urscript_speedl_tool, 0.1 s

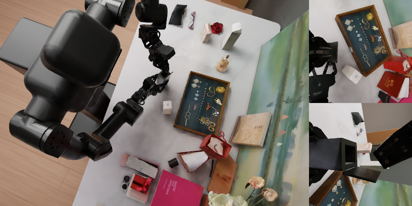R 51 1090 442, 70 28 66, 68 5 -73, 45. L 55 963 439, 39 83 -40, -72 0 -69, 7. Camera 1198, 0 96 26, 100 0 0

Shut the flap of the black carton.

speedl(in_tool([0.000, 0.000, 0.000, 0.00, 0.00, 0.00]), a=5) # right
rq_move(255) # right
speedl(in_tool([0.125, 0.007, 0.047, -0.01, -0.29, 0.10]), a=5) # left
rq_move(255) # left
